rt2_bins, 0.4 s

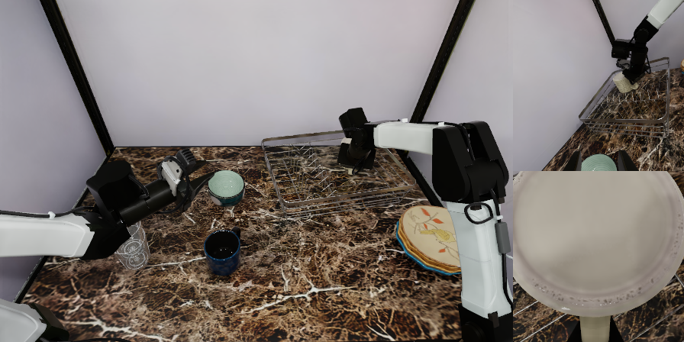R 543 -306 75, 54 -21 -81, -35 -94 0, 15. L 304 126 258, 64 -77 3, -68 -59 -44, 31. Camera -179 20 667, 76 -1 -65, -1 -100 0

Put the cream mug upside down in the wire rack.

0 129 127 130 127 127 128 173 128 128 128 128 128 128 167
